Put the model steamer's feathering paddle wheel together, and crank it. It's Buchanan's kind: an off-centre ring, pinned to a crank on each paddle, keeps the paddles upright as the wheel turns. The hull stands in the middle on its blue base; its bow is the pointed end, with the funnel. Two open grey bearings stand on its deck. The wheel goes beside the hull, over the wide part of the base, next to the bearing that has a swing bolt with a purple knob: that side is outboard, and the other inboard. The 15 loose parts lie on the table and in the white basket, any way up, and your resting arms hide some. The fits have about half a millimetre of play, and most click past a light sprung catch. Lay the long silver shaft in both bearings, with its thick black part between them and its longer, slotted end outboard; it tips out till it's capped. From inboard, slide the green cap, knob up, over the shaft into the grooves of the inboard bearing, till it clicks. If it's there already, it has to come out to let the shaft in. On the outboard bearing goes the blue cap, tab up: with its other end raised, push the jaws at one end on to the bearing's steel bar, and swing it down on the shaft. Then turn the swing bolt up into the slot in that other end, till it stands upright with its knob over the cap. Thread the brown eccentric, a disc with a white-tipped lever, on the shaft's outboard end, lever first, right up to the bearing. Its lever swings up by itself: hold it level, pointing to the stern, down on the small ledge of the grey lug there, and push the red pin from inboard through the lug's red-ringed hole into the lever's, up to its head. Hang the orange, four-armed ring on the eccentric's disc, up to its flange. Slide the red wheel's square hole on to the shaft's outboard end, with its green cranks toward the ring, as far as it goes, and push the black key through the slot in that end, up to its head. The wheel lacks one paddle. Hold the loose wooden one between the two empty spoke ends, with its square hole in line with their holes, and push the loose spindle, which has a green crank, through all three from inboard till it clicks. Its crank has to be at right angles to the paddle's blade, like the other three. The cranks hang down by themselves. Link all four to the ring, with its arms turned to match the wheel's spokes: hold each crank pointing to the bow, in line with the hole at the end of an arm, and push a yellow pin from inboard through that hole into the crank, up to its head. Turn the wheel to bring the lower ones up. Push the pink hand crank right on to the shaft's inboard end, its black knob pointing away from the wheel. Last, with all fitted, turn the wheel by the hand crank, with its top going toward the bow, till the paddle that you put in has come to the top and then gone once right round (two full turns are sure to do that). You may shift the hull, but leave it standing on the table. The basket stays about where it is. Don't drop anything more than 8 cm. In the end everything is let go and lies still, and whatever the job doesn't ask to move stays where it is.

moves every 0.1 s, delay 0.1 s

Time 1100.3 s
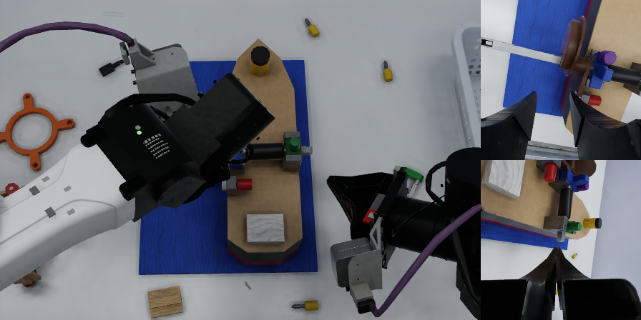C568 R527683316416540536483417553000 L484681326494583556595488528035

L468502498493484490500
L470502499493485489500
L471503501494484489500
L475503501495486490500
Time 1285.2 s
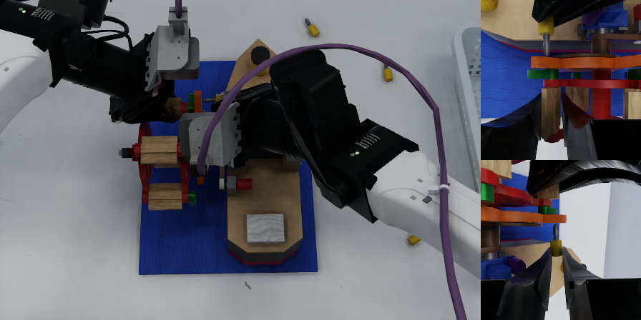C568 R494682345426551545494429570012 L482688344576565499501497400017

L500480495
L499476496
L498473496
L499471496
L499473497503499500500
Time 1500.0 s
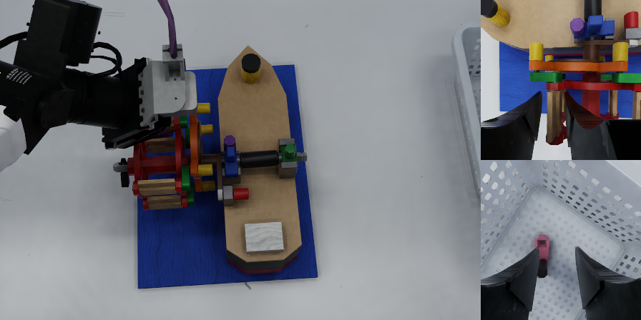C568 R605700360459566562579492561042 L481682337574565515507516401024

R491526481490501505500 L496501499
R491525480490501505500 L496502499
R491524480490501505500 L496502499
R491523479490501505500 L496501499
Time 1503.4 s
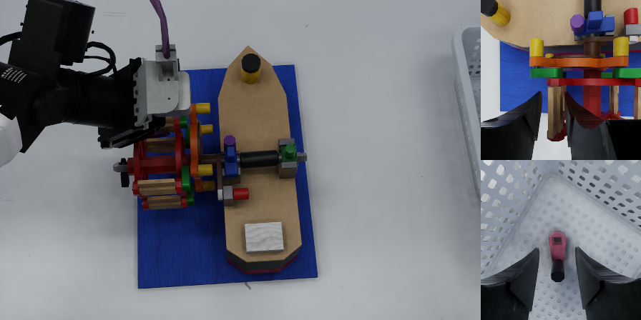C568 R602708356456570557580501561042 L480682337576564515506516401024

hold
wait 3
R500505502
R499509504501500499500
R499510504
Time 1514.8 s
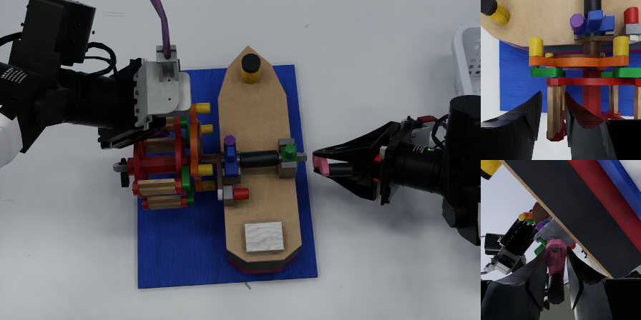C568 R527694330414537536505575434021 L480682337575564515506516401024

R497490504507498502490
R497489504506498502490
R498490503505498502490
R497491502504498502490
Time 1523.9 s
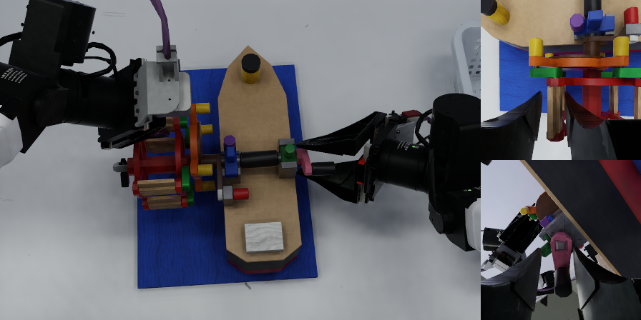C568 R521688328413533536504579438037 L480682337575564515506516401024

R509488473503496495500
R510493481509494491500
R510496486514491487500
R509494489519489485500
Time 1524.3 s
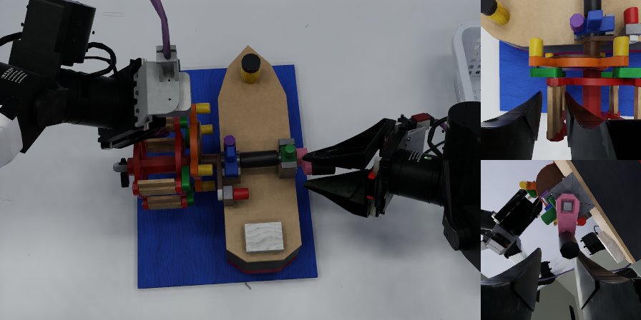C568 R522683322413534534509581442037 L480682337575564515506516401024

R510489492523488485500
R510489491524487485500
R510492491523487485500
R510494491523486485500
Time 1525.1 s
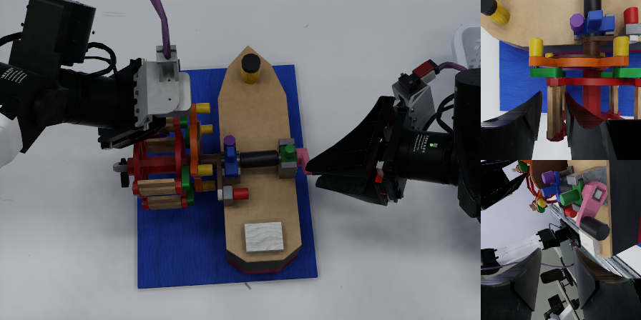C568 R523677320414542528539591485037 L480682337575564515506516401024

R510496496524484486500
R510499497523484486500
R509501498523484486500
R509504499522484486500
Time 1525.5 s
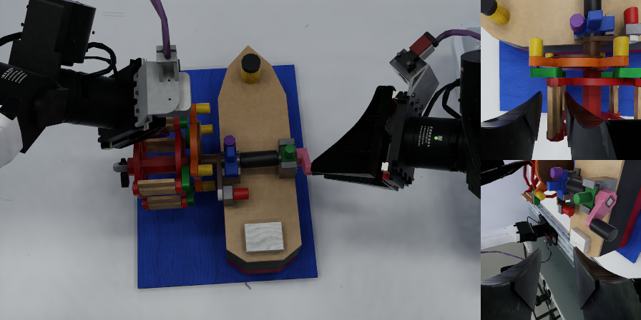C568 R524672320414545526549586513037 L480682337575564515506516401024

R508508499521483486500
R508509499521483486500
R508509500521483486500
R508508500521483487500
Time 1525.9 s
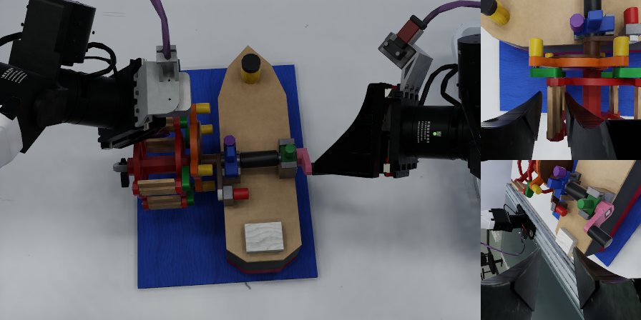C568 R524671321415548522553576538037 L480682337575564515506516401024

R508508501522483487500
R508509501522482487500
R508510501522482487500
R508510501521481488500
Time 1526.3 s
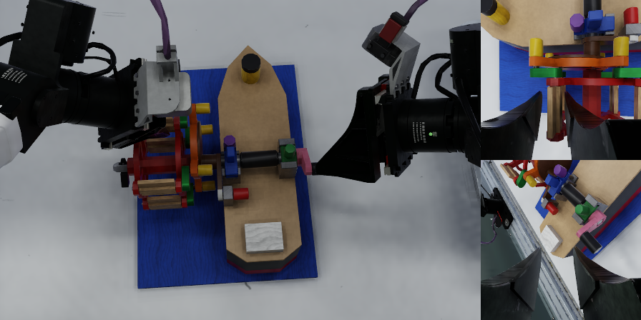C568 R524671322416551519551560562037 L480682337575564515506516401024

R508510501521481488500
R507511501521481488500
R507511500521481489500
R507511500521480489500
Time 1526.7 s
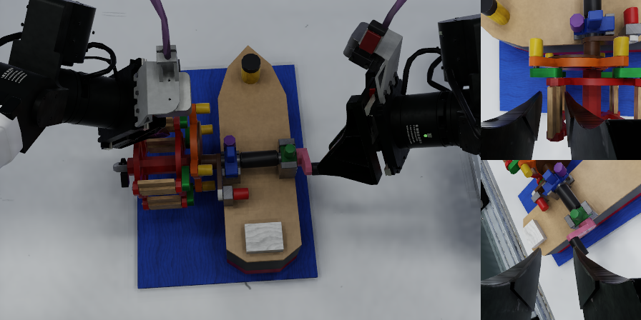C568 R524672323418554515542541581037 L480682337575564515506516401024

R507512501521480490500
R506512501521480490500
R506512501520480490500
R506512500520479490500
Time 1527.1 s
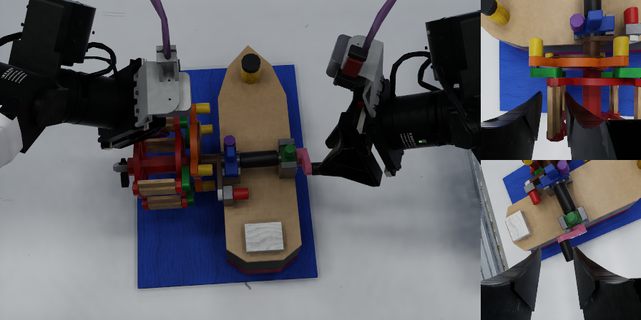C568 R524675323419558511526518595037 L480682337575564515506516401024

R506512501520479491500
R506513500520479491500
R506513500520479492500
R505513500519478492500
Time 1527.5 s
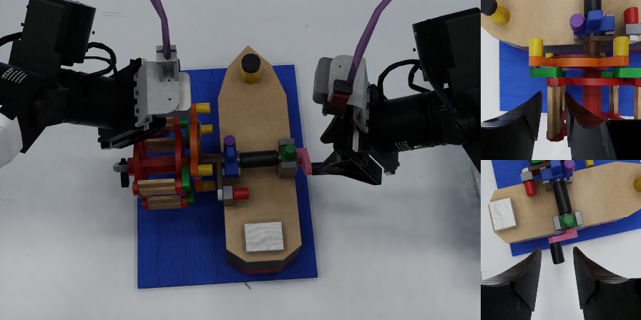C568 R524676324420560508510500600037 L480682337575564515506516401024

R506511499514484493500
R506508498508490494500
R507506497503495495500
R507505496500497496500
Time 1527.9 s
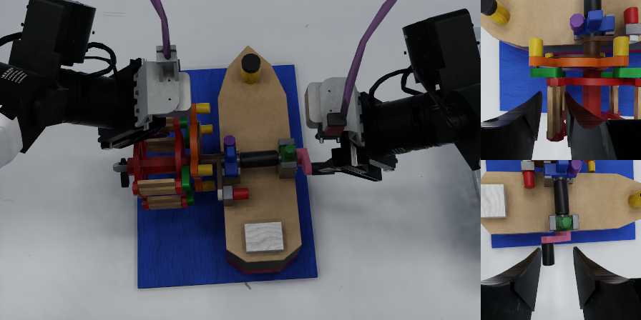C568 R523678325422562506495485599037 L480682337575564515506516401024

R507505495499499496500
R507505496498499496500
R507505496498500496500
R507505496498500497500
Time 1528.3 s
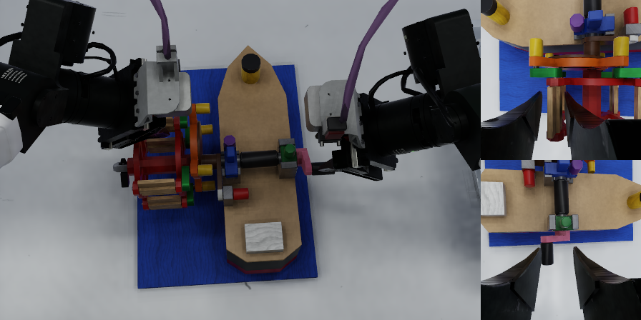C568 R523678325422562505494483598037 L480682337575564515506516401024

R507505496498500497500
R507505495498500497500
R507504495497500497500
R507505495497500497500
R507505495498500497500
R508508494498500497513
R509512493498500496513
R508516492497500496509
R506520492497500496500
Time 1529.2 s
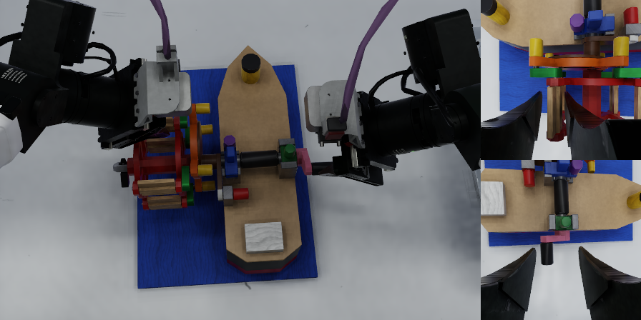C568 R523678325422562505494483598049 L480682337575564515506516401024

R506523493497500497500
R505523494498500497500
R505522495498500497500
R505521496498500497500
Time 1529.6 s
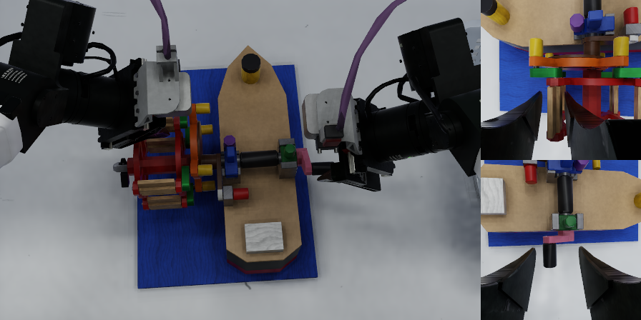C568 R523682324422562505493484598050 L480682337575564515506516401024

R505519496497500497500
R506520496497501497500
R506522495496501496500
R507522494496501496500
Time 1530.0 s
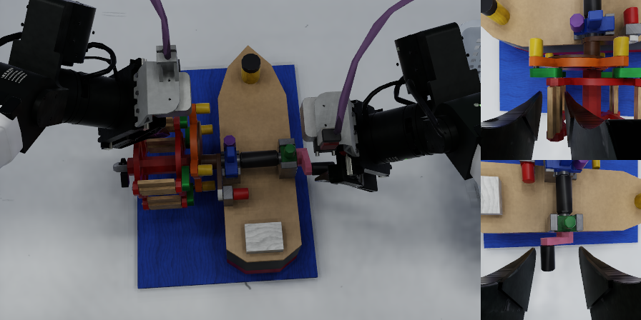C568 R523684325422562506493482598050 L480682337575564515506516401024

R506520495496501496500
R507519495496501496500
R507518494496501496500
R507517493496501496500
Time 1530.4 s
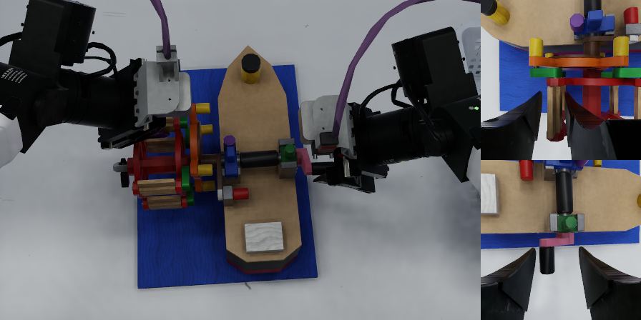C568 R522686325422562506493482598050 L480682337575564515506516401024

R507516493496501496500
R507514493495501496500
R508514493495501497500
R508514493495501496500
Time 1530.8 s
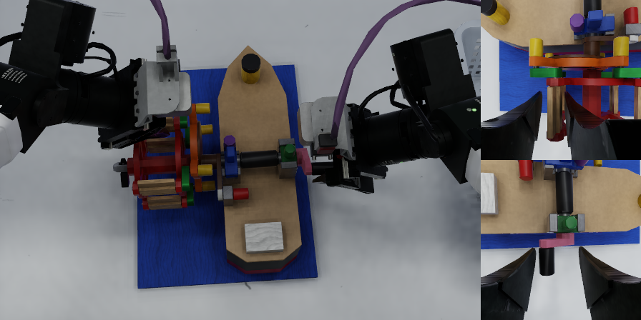C568 R522686325422562506493481598050 L480682337575564515506516401024

R508513493495501497500
R508513493495501497500
R508513493495501496500
R508513493495501497500
R508513493495501497500
R508513493495501497500
R508513493495501497500
R508513493495501496500 L498491499
R507512493496501497500 L496483498
R506510494496500497500 L494475497
R506507494497501497500 L494465498
R505506496498501498500 L492461498
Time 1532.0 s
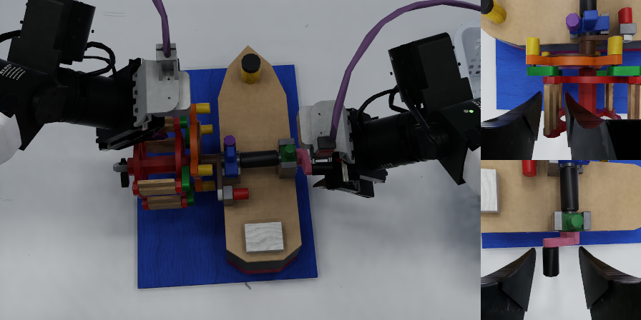C568 R523688325422563505492484598050 L479680336575565513505514401024

R505505495498500498500 L489462496501499499500
R506505496498500498500 L485464492500499499500
R505504496 L483467490498500499500
R505504496 L483470488497500498500
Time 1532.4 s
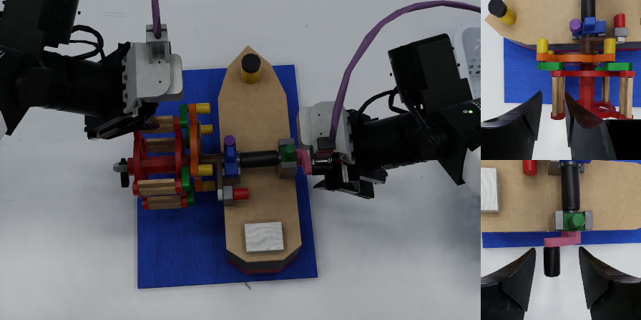C568 R523689324423563504492484598050 L476672335574566514507513401024

R504504496 L483472487496501498500
R504504496498500498495 L484474485496501497500
R504504496498500498495 L484474485495502497500
R505504496498500498495 L485476485495502497500
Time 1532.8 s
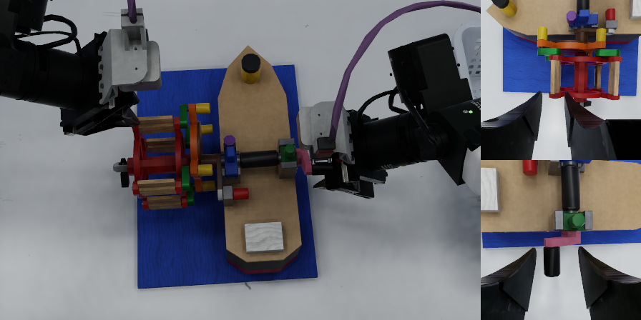C568 R523689324423563504492484598047 L472668334574567512508509401024

R505504497498501498495 L485476485495502497500
R505504496498500498495 L490483487496502497500
R505504496498500498495 L492487488495502497500
R505504496498500498495 L493489490495502497500
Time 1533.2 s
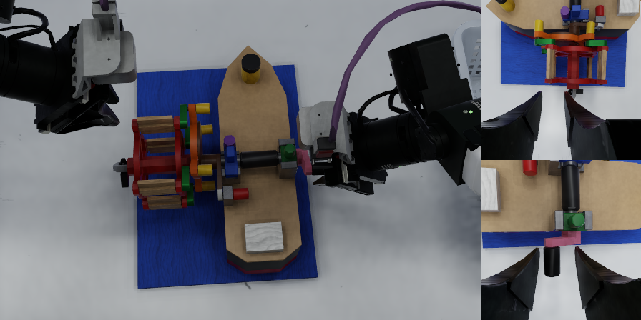C568 R523689324423563504492484598040 L467662331574567509508505400024

R505504496498500498495 L493488492496502497500
R504504496498500498495 L494488494497501497500
R504504496498500498495 L495489493497501497500
R504503496498500498495 L495489493497501497500
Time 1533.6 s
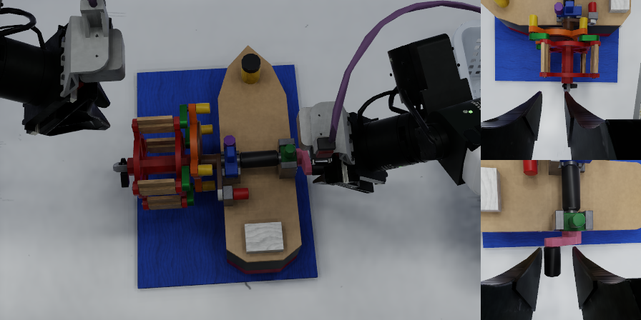C568 R523689324423563504492484598034 L465661330574567507507502400024

R504503497499500498495 L495489494498501497500
R504503497499500498495 L495489495498501497500
R504503498499500498495 L496490496498501497500
R503503497499500498495 L498491497499501497500
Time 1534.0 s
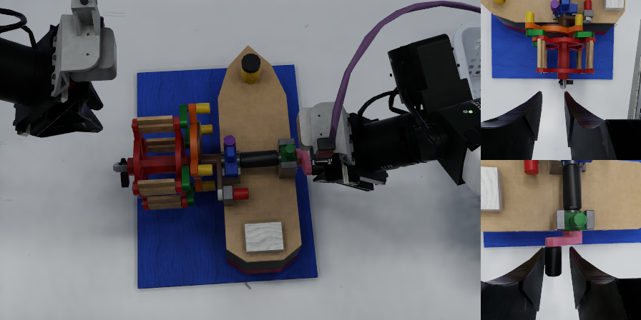C568 R523689324423564504492485599026 L463659328574567505507500400024

R504503497499500498495 L499492498499501497500
R503503497499500499495 L500493497499501497500
R504503498499500499495 L500493498499501497500
R503503497499500499495 L500493499500500497500
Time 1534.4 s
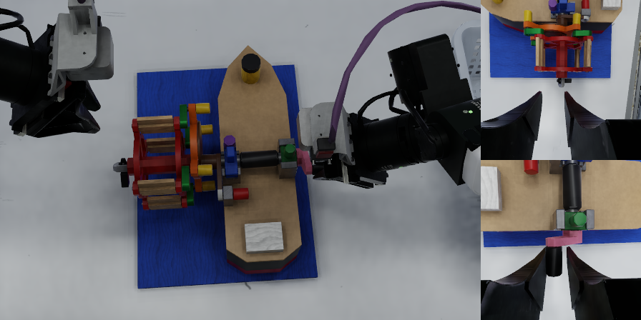C568 R523689324423564504492485599021 L463659328574567504507499400024

R503503497499500499495 L500493500500500497500
R503502498499500499495 L500493500500500496500
R503502498499500499495 L500493500500500496500
R503502498499500499495 L500493500500500497500
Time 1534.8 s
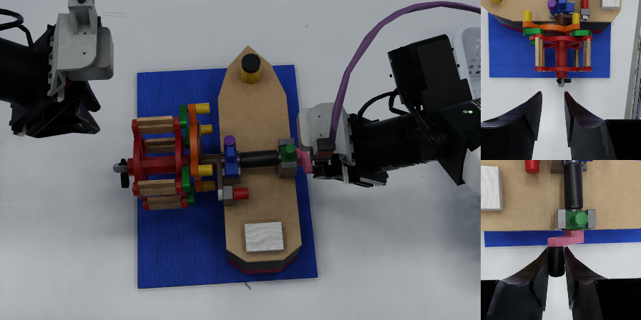C568 R523689324423564504492485599017 L463659328574567504506498400024

R503502498499500499495 L501493500500500497500
R503502498499500499508 L501493499500500497500
R503502498 L501493499500500497500
R503502498 L501493499500500497500
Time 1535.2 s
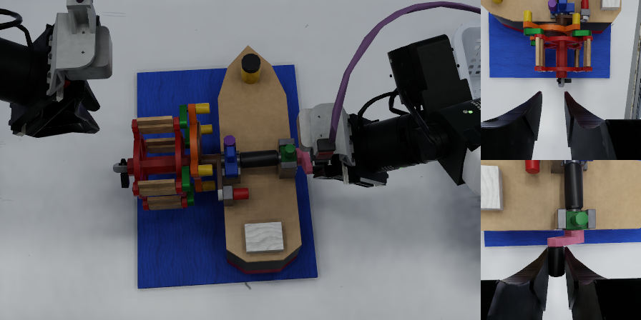C568 R523689324423564504492485599016 L463659328574567504507498400024

R502501499 L501494499500500497500
R502501499 L501494499500500497500
L501494500
L500494500
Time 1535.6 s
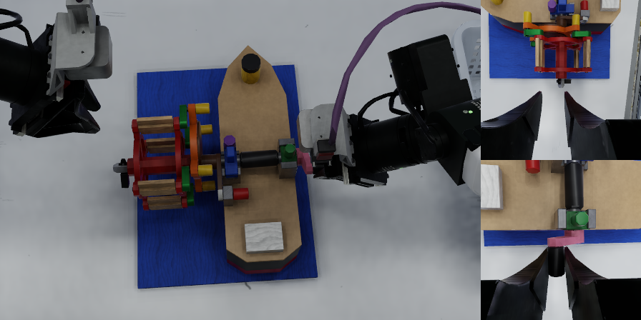C568 R523689324423564504492485598016 L463659328575567504507498400024

L500494500
L500494500
L500494500
L500494500
L500496500
L500498499
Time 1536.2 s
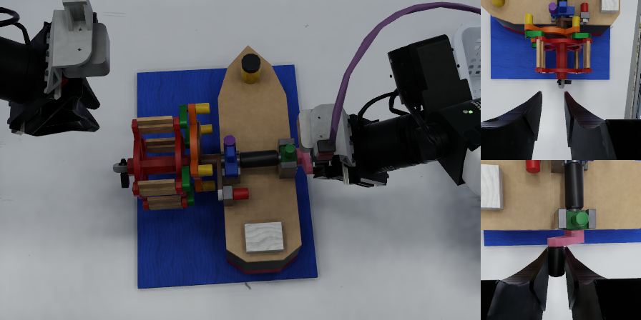C568 R523689324423564503492485598016 L463657328576565504507499400024

hold
hold
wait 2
R502499501
R503498503
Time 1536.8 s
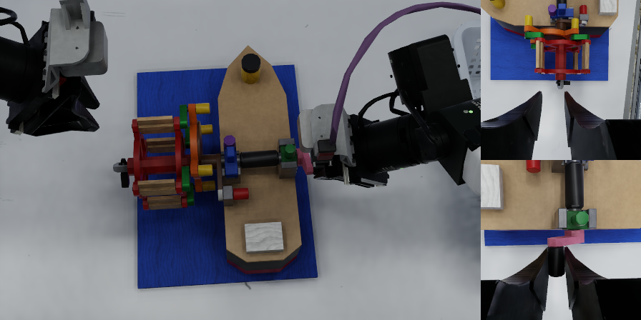C568 R523689324423564503492485599016 L463657328576565504507498400024

R502495505
R498492508
R494489513
R494486518503499501500
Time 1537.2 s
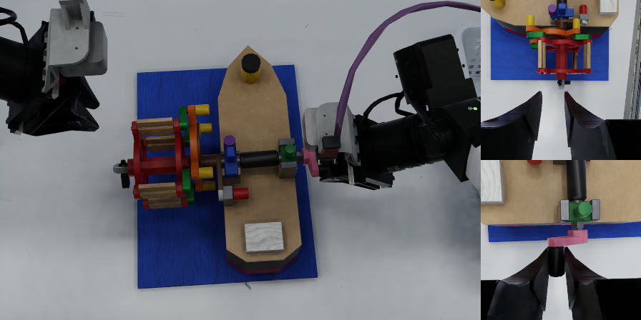C568 R525690323424565502493489599016 L463657328576565504507498400024

R493486522504499502500
R493486524506499502500
R492488527508499502500
R492489532510499503500
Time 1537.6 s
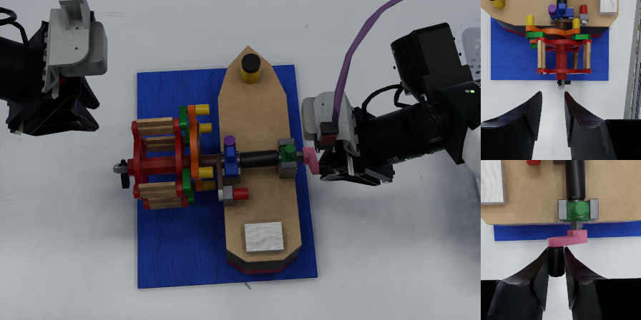C568 R525690323425566498494496600016 L463657328576565504507498400024

R491491536512499503500
R491492540514498503500
R490494543516498503500
R490495547518498503500
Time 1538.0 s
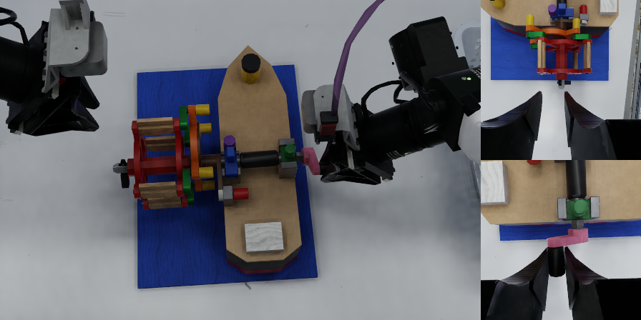C568 R526691323425566493494504600017 L463657328576565504507498400024

R489497549520498503500
R488498551521498504500
R488499551523498504500
R488503552524498504500
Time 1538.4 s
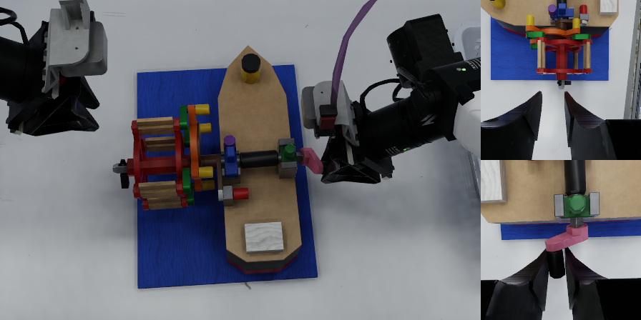C568 R526692324425565490494508600017 L463657328576565504507498400024

R487506553525498503500
R487510553526498503500
R487513552526498502500
R487516552526498502500
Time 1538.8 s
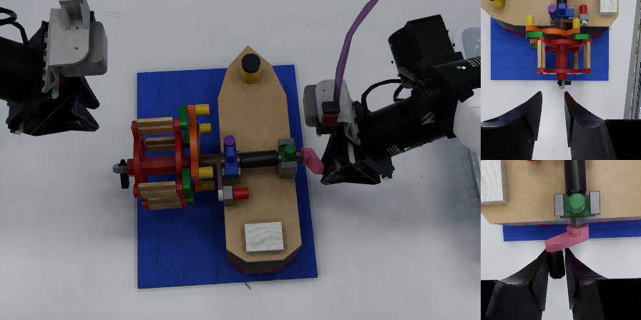C568 R526693323424564489495510599018 L463657328576565504507498400024

R487516552527498502500
R487517551527498502500
R486516550528498502508
R486514551528498501500
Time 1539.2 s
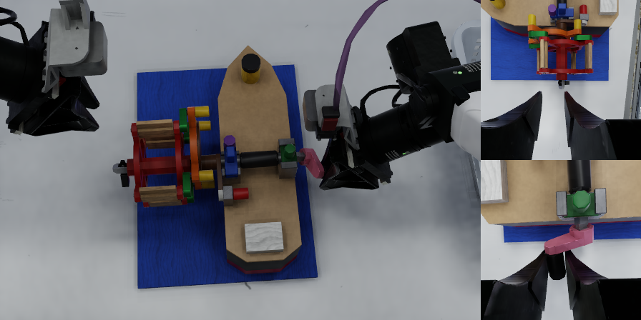C568 R526695322423563488494512599018 L463657328576565504507498400024

R487511552529498501500
R489506552529498501500
R490500553529499502500
R491495552528500502500
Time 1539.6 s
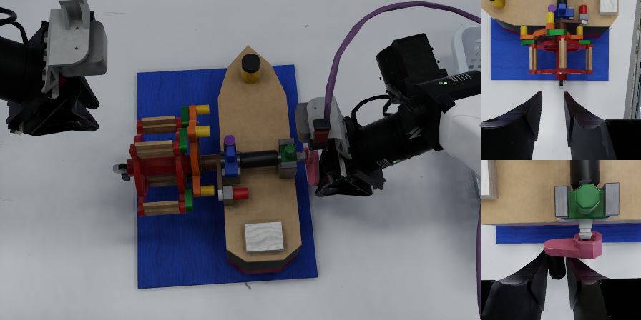C568 R525702328425566494493502600017 L463657328576565504507498400024

R490492532518499503500
R490492520513498502500
R490492515510498502500
R491493512508497503500
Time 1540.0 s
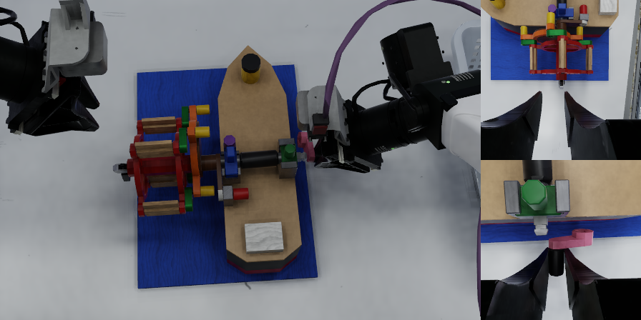C568 R525702333425566500494493600017 L463657328576565504507498400024

R490493510507497503500
R490492510507497503500
R490492510507497503500
R490492510507497503500
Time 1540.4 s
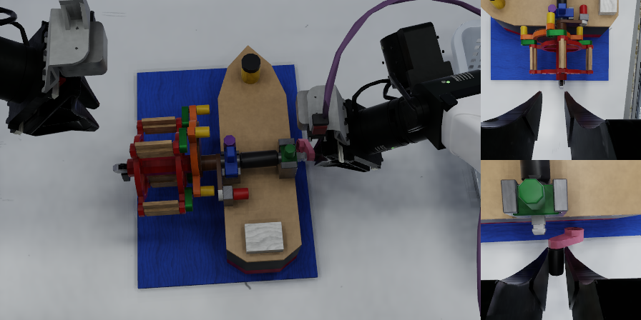C568 R525702333425566501494492600017 L463657328576565504507498400024

R490492510507497503500
R490492510507497503500
R490492510507497503500
R490493509506498503500
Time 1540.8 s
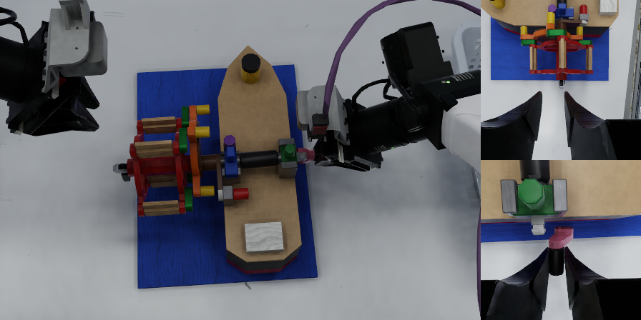C568 R525702333425566501494491599017 L463657328576565504507498400024

R492493508505498502500
R493494506504499502500
R494495504503499502500
R494495503502499502500
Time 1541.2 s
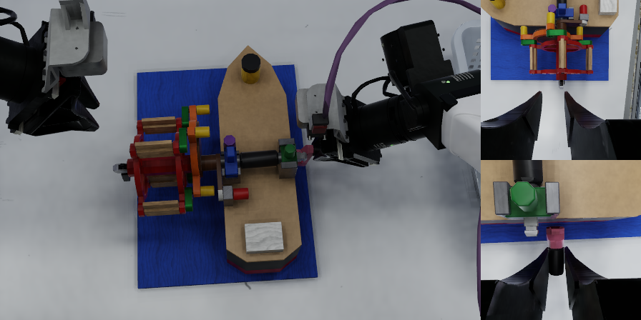C568 R525701335425566503494488599017 L463657328576565504507498400024

R495495502
R495496501
R495496501
R495496501
R495495501
R495496501
R495496501
R495496501
R495495501
R495495501
R495496501501499501490
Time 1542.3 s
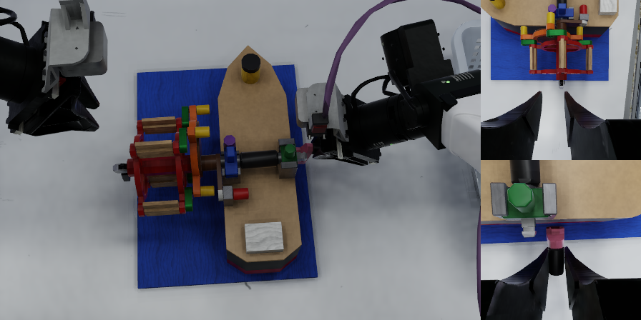C568 R525701335424565504494487599017 L463657328576565504507498400024

R496496501
R496496500
R496496501
R496496501
R504497500
R511497500500500500490
R515495499500500499490
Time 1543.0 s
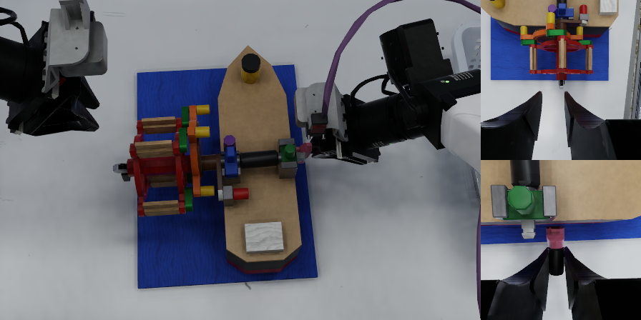C568 R524701336424565504493486599016 L463657328576565504507498400024

R517493497499501498490
R514488494499501496490
R509482492499500495490
R507478491500500494490
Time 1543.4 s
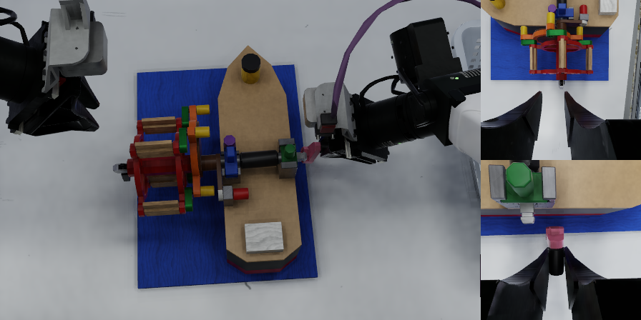C568 R528701336425566504493487599016 L463657328576565504507498400024

R507474490501500493490
R507473489502501492490
R506472487502500492490
R505472487502500492490
